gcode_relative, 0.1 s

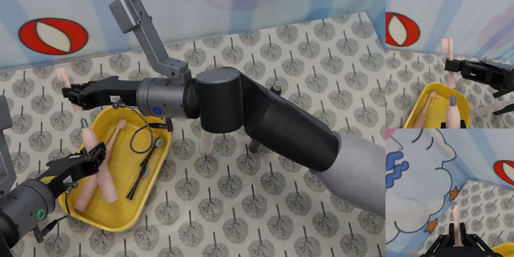R 468 216 240, 40 84 -37, 57 -54 -62, 8. L 384 207 177, 61 -47 -64, -22 -88 43, 24. Camera 126 87 837, 37 -8 -93, -20 -98 0

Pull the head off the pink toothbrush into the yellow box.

T1 G91 G1 X0.0 Y0.0 Z0.0 A0.0 B0.0 C0.0 S0.0
T2 G91 G1 X-1.4 Y12.4 Z2.1 A0.9 B-3.4 C0.8 S0.0
